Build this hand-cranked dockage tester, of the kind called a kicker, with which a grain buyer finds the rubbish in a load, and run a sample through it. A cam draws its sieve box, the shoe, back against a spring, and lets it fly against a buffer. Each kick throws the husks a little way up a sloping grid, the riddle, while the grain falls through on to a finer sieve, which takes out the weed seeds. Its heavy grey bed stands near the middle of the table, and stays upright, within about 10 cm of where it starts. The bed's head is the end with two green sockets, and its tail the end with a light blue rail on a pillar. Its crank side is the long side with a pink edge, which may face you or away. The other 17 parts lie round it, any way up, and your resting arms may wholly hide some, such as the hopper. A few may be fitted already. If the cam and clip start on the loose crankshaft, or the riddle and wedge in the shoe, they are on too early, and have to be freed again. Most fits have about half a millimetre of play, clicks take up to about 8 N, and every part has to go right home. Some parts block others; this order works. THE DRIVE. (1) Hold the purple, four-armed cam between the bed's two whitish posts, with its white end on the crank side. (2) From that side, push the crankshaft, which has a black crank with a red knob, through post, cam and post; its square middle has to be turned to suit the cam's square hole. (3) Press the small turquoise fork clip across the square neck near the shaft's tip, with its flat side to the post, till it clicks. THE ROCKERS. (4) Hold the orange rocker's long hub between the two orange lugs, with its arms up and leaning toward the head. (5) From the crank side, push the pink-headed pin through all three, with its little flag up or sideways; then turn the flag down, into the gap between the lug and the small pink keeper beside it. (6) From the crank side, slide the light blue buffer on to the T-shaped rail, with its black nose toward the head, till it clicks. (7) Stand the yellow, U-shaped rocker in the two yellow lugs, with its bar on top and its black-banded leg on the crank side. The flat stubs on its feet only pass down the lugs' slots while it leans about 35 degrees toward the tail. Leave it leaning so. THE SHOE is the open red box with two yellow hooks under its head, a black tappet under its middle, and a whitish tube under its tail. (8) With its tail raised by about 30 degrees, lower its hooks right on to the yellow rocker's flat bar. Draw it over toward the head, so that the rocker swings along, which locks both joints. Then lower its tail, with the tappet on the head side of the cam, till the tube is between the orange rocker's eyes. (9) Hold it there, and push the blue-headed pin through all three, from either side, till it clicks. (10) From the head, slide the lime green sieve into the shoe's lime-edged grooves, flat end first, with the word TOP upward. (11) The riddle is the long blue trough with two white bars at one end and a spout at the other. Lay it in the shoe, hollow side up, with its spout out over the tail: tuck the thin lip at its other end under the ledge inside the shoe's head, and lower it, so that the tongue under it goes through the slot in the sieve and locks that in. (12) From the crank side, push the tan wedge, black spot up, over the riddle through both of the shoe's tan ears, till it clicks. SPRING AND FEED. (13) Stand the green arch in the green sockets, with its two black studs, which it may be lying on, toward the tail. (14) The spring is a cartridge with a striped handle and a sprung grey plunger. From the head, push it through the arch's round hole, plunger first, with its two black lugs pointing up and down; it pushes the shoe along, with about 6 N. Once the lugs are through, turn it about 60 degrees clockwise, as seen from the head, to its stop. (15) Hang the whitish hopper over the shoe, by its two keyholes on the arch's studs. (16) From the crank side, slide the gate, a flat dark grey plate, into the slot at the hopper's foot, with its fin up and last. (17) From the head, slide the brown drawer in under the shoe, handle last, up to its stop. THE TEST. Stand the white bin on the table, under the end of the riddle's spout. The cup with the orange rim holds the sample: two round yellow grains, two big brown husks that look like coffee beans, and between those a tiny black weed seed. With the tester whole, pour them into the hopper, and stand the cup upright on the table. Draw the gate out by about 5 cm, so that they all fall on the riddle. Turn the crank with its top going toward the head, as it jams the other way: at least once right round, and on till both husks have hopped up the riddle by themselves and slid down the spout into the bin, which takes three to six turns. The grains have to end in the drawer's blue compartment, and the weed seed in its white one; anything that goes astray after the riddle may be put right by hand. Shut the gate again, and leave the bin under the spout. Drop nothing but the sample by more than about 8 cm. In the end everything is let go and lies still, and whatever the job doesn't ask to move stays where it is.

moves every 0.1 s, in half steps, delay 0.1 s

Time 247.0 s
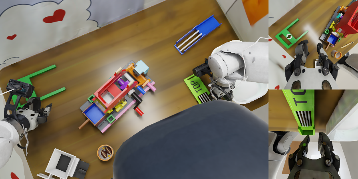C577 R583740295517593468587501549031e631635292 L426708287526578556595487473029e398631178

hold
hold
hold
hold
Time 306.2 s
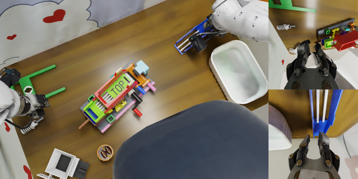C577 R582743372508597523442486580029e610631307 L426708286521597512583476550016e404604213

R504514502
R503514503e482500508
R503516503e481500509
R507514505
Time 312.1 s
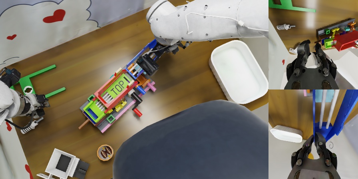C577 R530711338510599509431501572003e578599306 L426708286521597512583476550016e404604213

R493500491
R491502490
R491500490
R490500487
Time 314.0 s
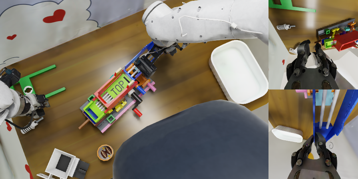C577 R529711337512599508431503572003e574598305 L426708286521597512583476550016e404604213

R495502491
R492500492
R489500489
R488500488
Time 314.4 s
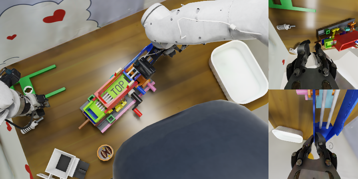C577 R528712336512599508430503572003e574598305 L426708286521597512583476550016e404604213

R489498489
R495498496
R498500499
hold
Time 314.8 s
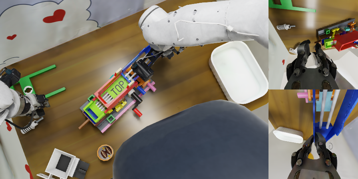C577 R526712334512599508430503572003e572598305 L426708286521597512583476550016e404604213

hold
R482502482
R463504463501500503498
R455506453
R458506456
R474504474
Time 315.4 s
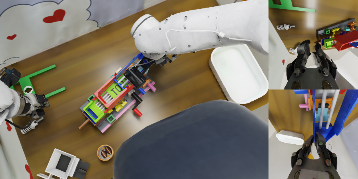C577 R520712329511599509431501572003e568597304 L426708286521597512583476550016e404604213

R479504478
R476504475
R473504471
R485504485
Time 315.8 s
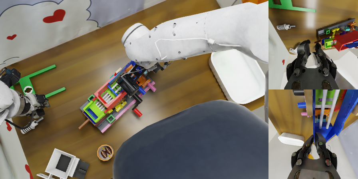C577 R514713322511599509430501572003e563597303 L426708286521597512583476550016e404604213

R488504486
R486502486
R485502485
R488502488501500498498e494510504
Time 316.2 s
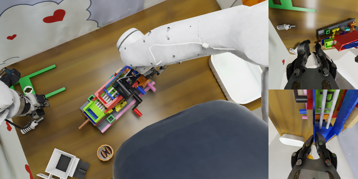C577 R511713320511599509430501572003e560597302 L426708286521597512583476550016e404604213

R489502489e494512504
R488504486
R489502489
R490502492
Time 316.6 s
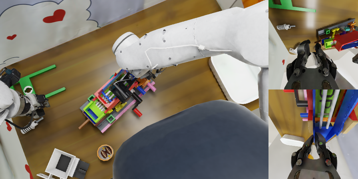C577 R509714317512599509430502572003e559599302 L426708286521597512583476550016e404604213

R495502496
hold
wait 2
R497500497
R494500493
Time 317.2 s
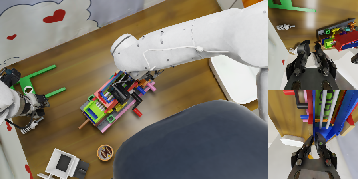C577 R508714317512599509430502572003e558599302 L426708286521597512583476550016e404604213

R491500490
R489500489
R491500490
R491500490
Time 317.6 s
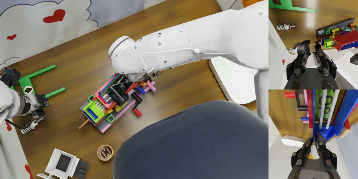C577 R507714315512599510430502572003e556599302 L426708286521597512583476550016e404604213

R492500492
R496500494
R498500495
R497500497
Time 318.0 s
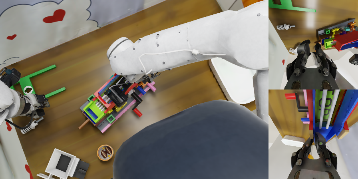C577 R506714315512599510430502572003e556599301 L426708286521597512583476550016e404604213

R497500497
R498500495
R497500497
R497500497
R496500494
R494500493
R492500492
R489500489
R500500500
R500500500500500500498
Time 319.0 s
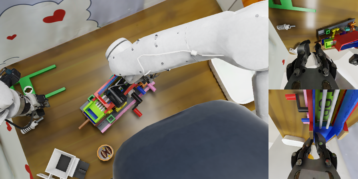C577 R506714314513599510430502572003e555599301 L426708286521597512583476550016e404604213

hold
hold
hold
hold
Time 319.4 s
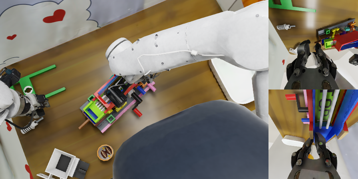C577 R506714314513599510430502572003e555599301 L426708286521597512583476550016e404604213

R500506500497500503498
R500512500492500508498
R500514500492500508498
R500514500492502508498
R500514500492500508498
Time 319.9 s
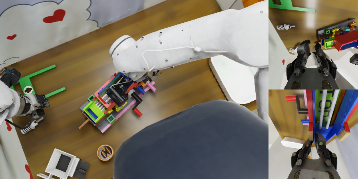C577 R506716314509599506430502572003e558600303 L426708286521597512583476550016e404604213

R500512500492500508498
R500506500
hold
hold
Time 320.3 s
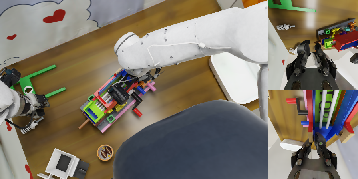C577 R506717314505600502430502572003e560602305 L426708286521597512583476550016e404604213

hold
R500502500500500500514
R500502500500500500513
R501500503500500500510
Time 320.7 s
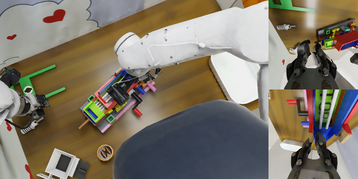C577 R505718314504600502430502572010e560602305 L426708286521597512583476550016e404604213

R503500503
R502486505
R502474505
R510462498503504503500
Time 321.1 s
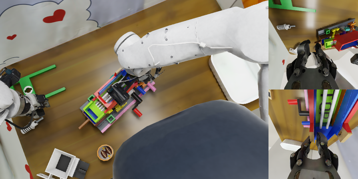C577 R505716314505600501430502571015e561601304 L426708286521597512583476550016e404604213

R521458491503506508500
R539468475503508514500
R550480462505512519500
R540490471502508512500e566494503
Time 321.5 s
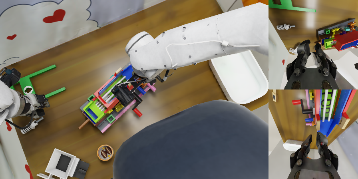C577 R509710312498600503433496575015e569596303 L426708286521597512583476550016e404604213

R531496463500506504506e544500503
R528498449500510504506
R533498442499508502500
R526498444502510501505
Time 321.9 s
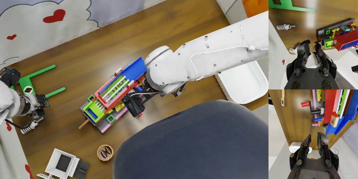C577 R516709303492600505439491579021e580594303 L426708286521597512583476550016e404604213

R522498436501512498500
R521498433500508496500
R517498433500512494500e487508505
R514500430500520494500e477514508
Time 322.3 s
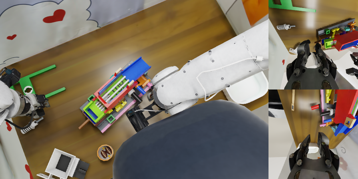C577 R521709289494600507448491585025e579592302 L426708286521597512583476550016e404604213

R508502440498514495500
R505514446499514491506
R500528442500522489506
R502548444499516487500
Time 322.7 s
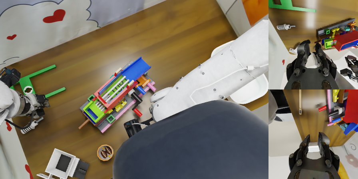C577 R523710277500600508461493592029e572596303 L426708286521597512583476550016e404604213

R500560459499512487500
R499556467498510488500e441562512
R500560470498508488500e448568511
R498566469498508488500
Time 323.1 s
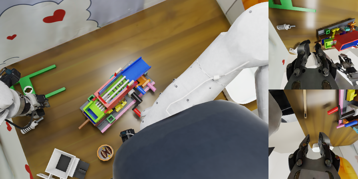C577 R522721269509599507470496595031e558606305 L426708286521597512583476550016e404604213

R502568470499508487500
R503564473499508487500
R502556475498508488500
R500546478499506491500
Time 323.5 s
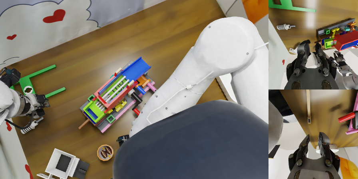C577 R522734264517598506475498597031e547618305 L426708286521597512583476550016e404604213

R500536485499504493500
R502526490e492534499
R503522493500504496500e496530500
R502520490500504496500
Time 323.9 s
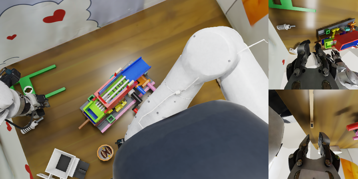C577 R522740261521598505478500598031e543625303 L426708286521597512583476550016e404604213

R500516494
R502514494502502496500
R502514496
R502516494500502496500
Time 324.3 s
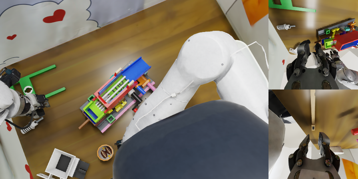C577 R521743260523597505480500598031e541629303 L426708286521597512583476550016e404604213

R503514497
R503508499
hold
hold
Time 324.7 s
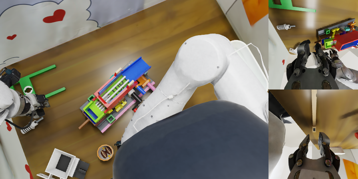C577 R521745259525597504481500598031e540631302 L426708286521597512583476550016e404604213

hold
R508514501
R514526504
R514528504
R507516503
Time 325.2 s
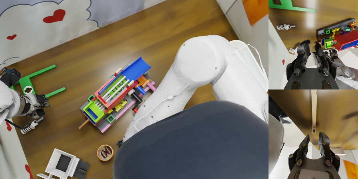C577 R523748259525597505481500598031e540633302 L426708286521597512583476550016e404604213

R506512502
R504514502
R506516502
R504516502
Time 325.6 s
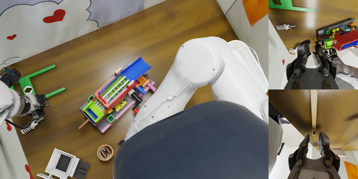C577 R524751259525597505481500598031e540635302 L426708286521597512583476550016e404604213

R504514502
R504514502e506520502
R502510501e507518503
R503504499
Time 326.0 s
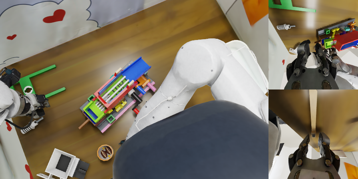C577 R525754260525597505480500598031e541637302 L426708286521597512583476550016e404604213

hold
R500500500501500498470
R500500500501500498470
R498500499500500500483
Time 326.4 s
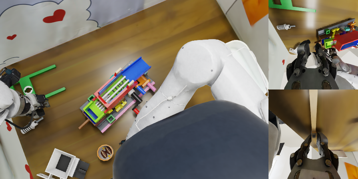C577 R525755260526597505480500598015e541638302 L426708286521597512583476550016e404604213

R500498500500500500489
R500498500500500500489
R500500500500500500489
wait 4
R499480502500502500490
R498460504500504500490
R495446511500514500490
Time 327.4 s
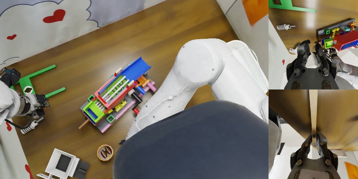C577 R525752260526596504482501598013e542637303 L426708286521597512583476550016e404604213

R495440517500522500490
R494442524502528501490
R496444526500534500490
R495446528499536502490e559480525
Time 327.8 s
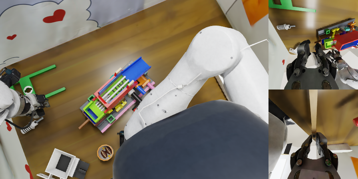C577 R525740263527596500499500600013e549630307 L426708286521597512583476550016e404604213

R494446530501538503490e560482523
R496446526500538500490
R495446528500536500490
R492446529500536500490
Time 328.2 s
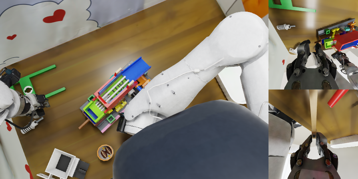C577 R524731267526596493524500597013e559626310 L426708286521597512583476550016e404604213

R495446528500538500490
R493446527499538502490
R495446528499536502490
R495446528500536500490e538462498
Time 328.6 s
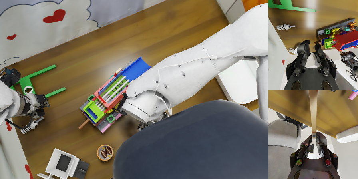C577 R523719273523596485552500585013e570621312 L426708286521597512583476550016e404604213

R495448528500536500490e532458496
R494460530504528502490
R495470522502520501490
R496484509500510500490
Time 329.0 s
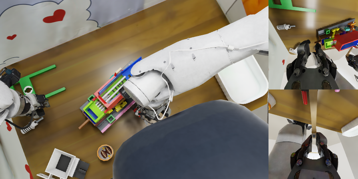C577 R522710278520596481569500572013e577616312 L426708286521597512583476550016e404604213

R498494504e500484496
Re497486497
hold
hold
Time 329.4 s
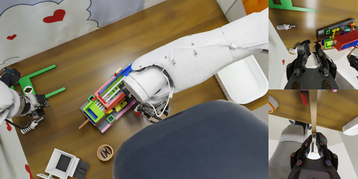C577 R521708279519596479573500569013e577613311 L426708286521597512583476550016e404604213

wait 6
R496500505501500503490
R492502510
R492502508
R494500508e487470490
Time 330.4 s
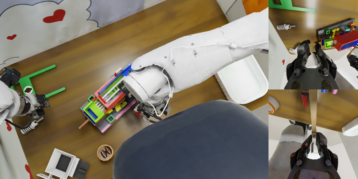C577 R521708279518596480572501569013e577613311 L426708286521597512583476550016e404604213

R494500508e481462488
R493500517
R494500510
R494500510e487474490
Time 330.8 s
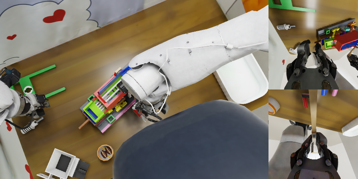C577 R520708280518596480572501569013e574609310 L426708286521597512583476550016e404604213

R491500511e482468486
R490498520
R486500522505502504490
R484500524505502504490
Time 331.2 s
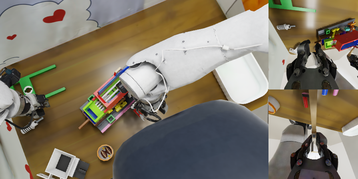C577 R519708280519596478572501569013e571605308 L426708286521597512583476550016e404604213

R482500527505502504490e482474486
R482500527505502504490e476470484
R483500530507500503490
R484500528506500502490
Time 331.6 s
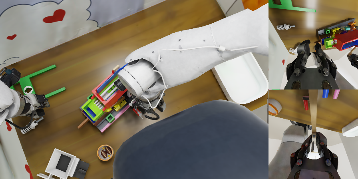C577 R517708282518596478572502569013e568601306 L426708286521597512583476550016e404604213

R483500525
R484500524e485486489
R484500522e483484489
R485500526506502502490
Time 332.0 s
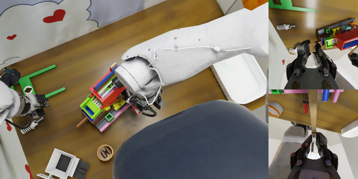C577 R515708284518596478572502569013e566600305 L426708286521597512583476550016e404604213

R484500524506502502490
R484500522
R484500522
R487500521
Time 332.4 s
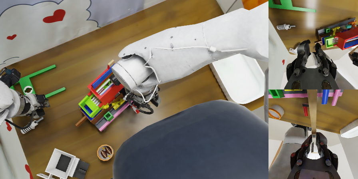C577 R514708286518596479572501569013e564599304 L426708286521597512583476550016e404604213

R487500521
R484502522e486492492
R484502522e486492492
R484498522
